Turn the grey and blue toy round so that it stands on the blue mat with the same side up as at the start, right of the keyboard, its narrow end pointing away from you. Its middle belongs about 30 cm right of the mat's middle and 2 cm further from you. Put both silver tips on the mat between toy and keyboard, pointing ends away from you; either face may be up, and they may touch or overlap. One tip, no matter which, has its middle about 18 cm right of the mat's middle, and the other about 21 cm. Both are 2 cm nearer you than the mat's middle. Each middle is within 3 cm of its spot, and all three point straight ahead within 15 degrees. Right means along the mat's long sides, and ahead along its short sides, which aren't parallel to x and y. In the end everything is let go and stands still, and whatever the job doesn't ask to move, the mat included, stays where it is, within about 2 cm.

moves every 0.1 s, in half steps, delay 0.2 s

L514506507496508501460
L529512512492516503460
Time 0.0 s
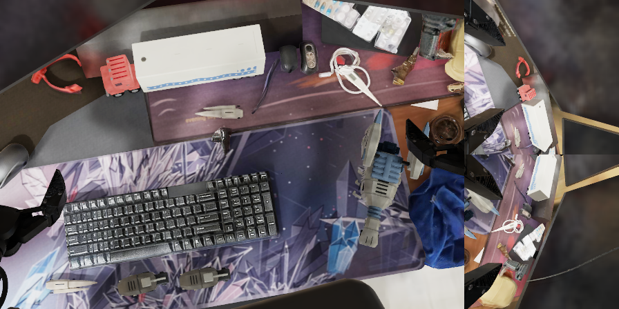C578 R583723319464558573590501543108e599711197 L424719297512555583599502484109e444713177

L564522528484534508460
L590534539476548511460
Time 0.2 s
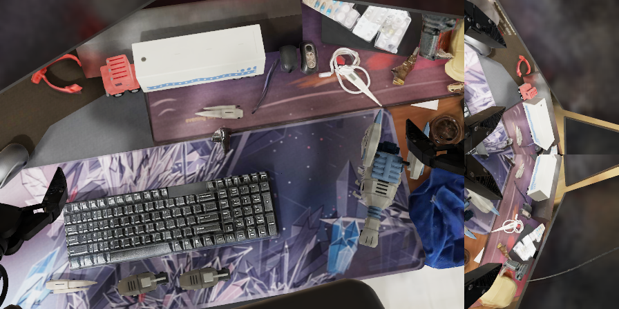C578 R583723319464558573590501543108e599711197 L426720297514557581598503481095e441713179

L602536546475556516468
L603538547477558520479
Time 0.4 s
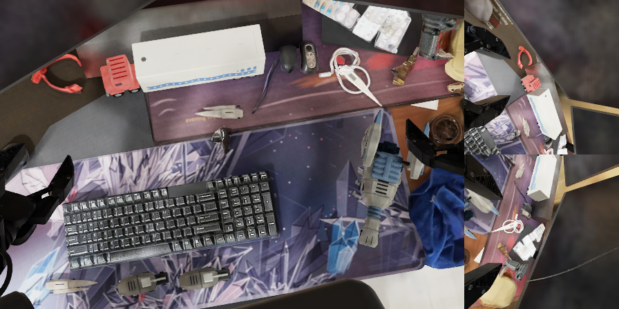C578 R583723319464558573590501543108e599711197 L434724300523563574594504467065e432711183

L596536544480554520491
L590534542481550522500
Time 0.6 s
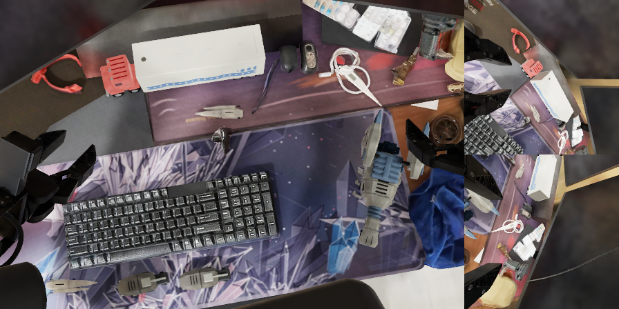C578 R583723319464558573590501543108e599711197 L444728305533571562585505448045e420706193

L583530539485548522500
L579528539488544522500
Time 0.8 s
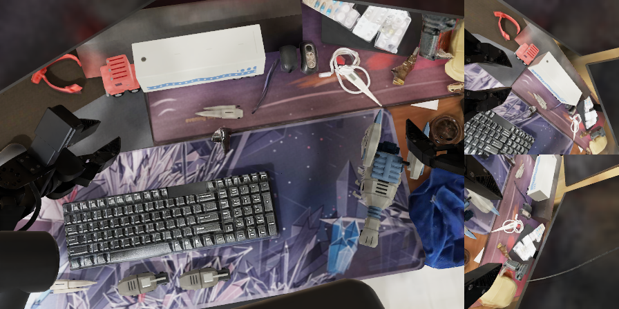C578 R583723319464558573590501543108e599711197 L454732309539578550574506433040e412701206

L579530539490544525500
L582528542493548526500
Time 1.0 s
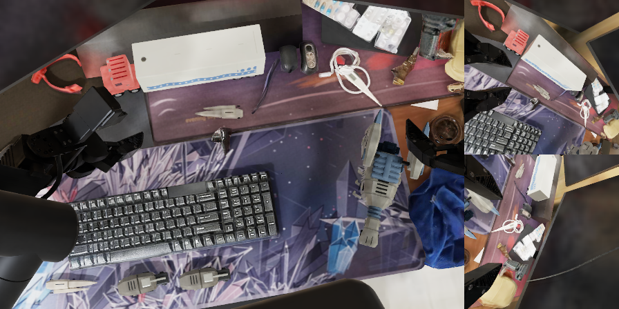C578 R583723319464558573590501543108e599711197 L463736312540583539561508421040e409696218

L592532545494552528500
L597538549496552531500
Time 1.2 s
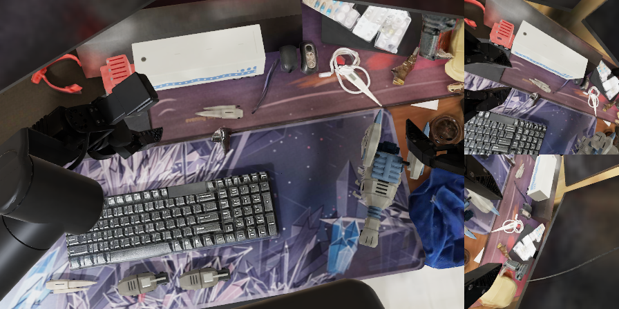C578 R583723319464558573590501543108e599711197 L471739316538588529546509412040e410692231

L592552545498550530500
L582564542500546529500
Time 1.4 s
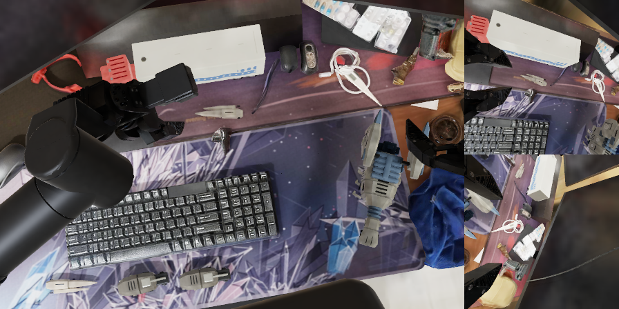C578 R583723319464558573590501543108e599711197 L481743321534592521528511405040e414688243

L552572528502530521500
L533572517500518512500
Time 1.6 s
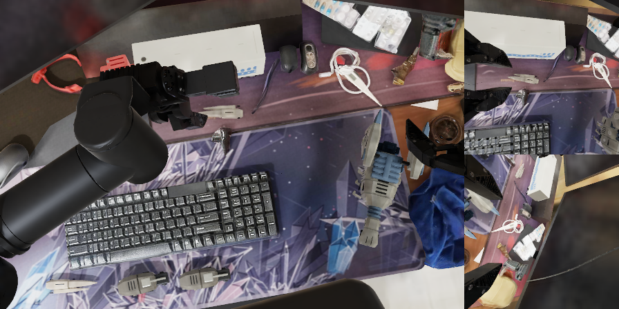C578 R583723319464558573590501543108e599711197 L491749325527595515508513401040e422685253

L510556508500508507500
L504538499
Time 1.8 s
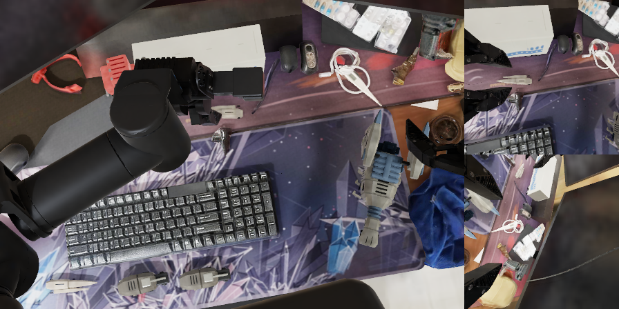C578 R583723319464558573590501543108e599711197 L496756328523596513498514401040e428685258

L500518500
L500508500
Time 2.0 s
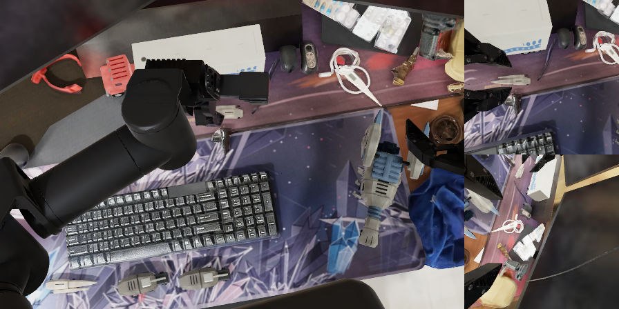C578 R583723319464558573590501543108e599711197 L497761328521597512495514401040e430686258

hold
hold
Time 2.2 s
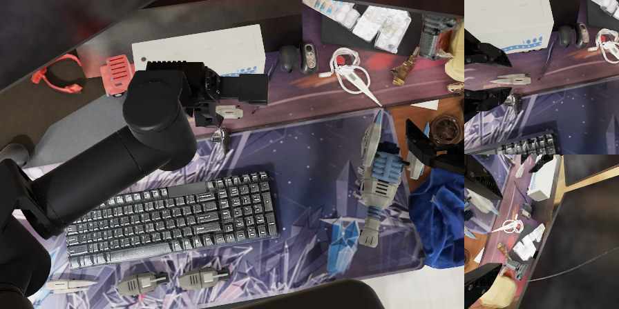C578 R583723319464558573590501543108e599711197 L496762328521597512495513401040e431687258

hold
hold
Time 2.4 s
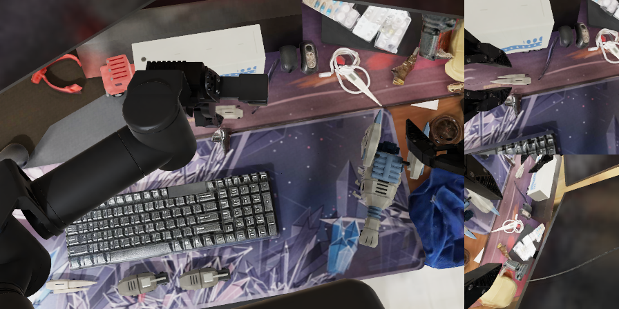C578 R583723319464558573590501543108e599711197 L496762328521597512495514401040e431687258

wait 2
L500504500500500500494
L500510500500500500494
L500512500500500500495
L500512500
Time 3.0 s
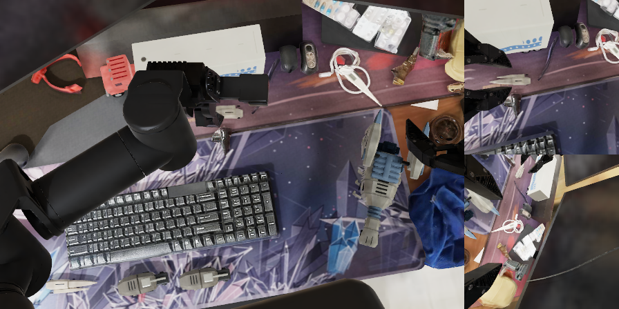C578 R583723319464558573590501543108e599711197 L497763328521597512495514401037e431687258

L500512500
L499512498
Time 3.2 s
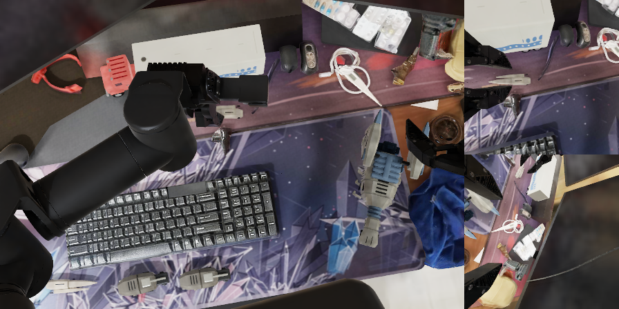C578 R583723319464558573590501543108e599711197 L497764329521597513495514401034e431688258

L501512497
L499512498499502498500
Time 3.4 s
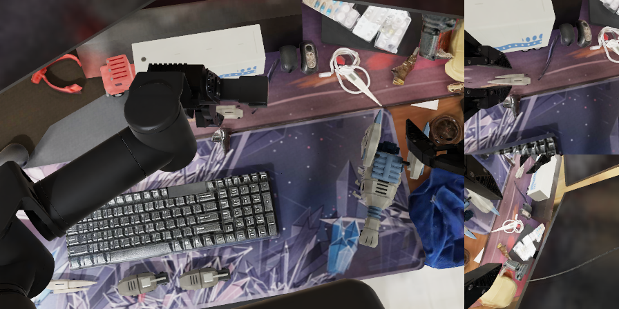C578 R583723319464558573590501543108e599711197 L497765329521597513495514401034e432688258

L500512500
L497512499
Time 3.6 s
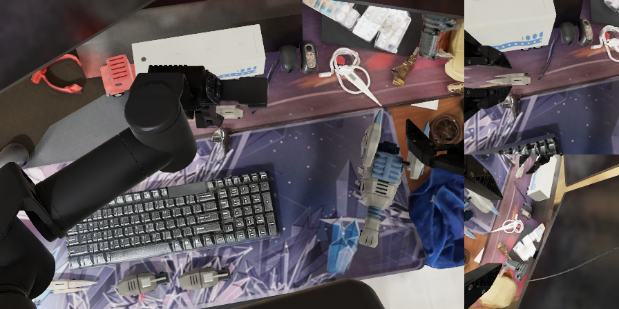C578 R583723319464558573590501543108e599711197 L497767328521597512495514401034e432689257

L499512498
L502510499
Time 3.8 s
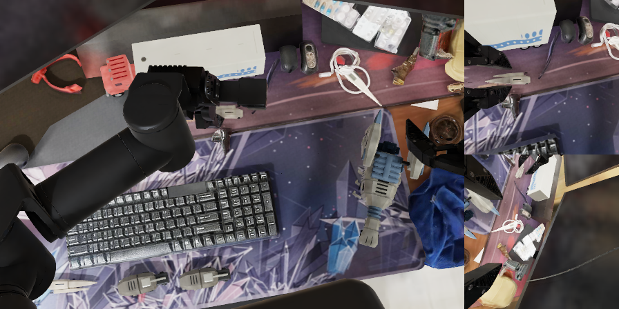C578 R583723319464558573590501543108e599711197 L497768328522597512494514401034e432689257

L500510500
L500510500
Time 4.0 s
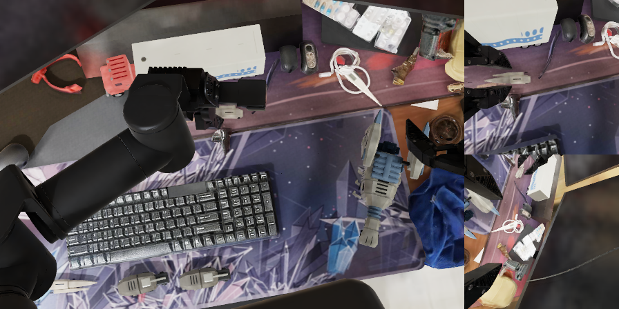C578 R583723319464558573590501543108e599711197 L496769328522597512494514401034e432689257

L499506498
hold
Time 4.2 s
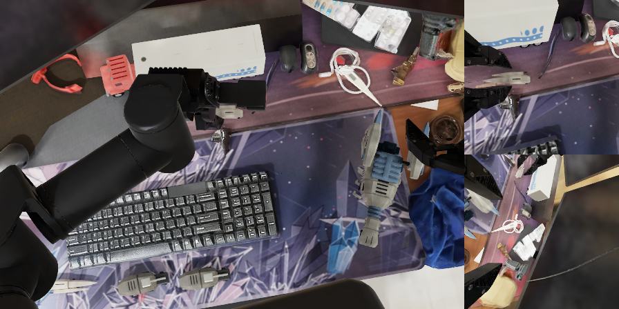C578 R583723319464558573590501543108e599711197 L497770328522597512494514401034e432690257

hold
hold
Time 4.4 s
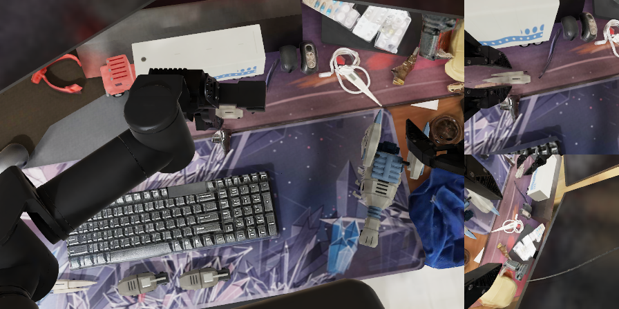C578 R583723319464558573590501543108e599711197 L496770328522597512494514401034e433690257

L500500500502500499466
L500500500502500499466
L497502499500500500477
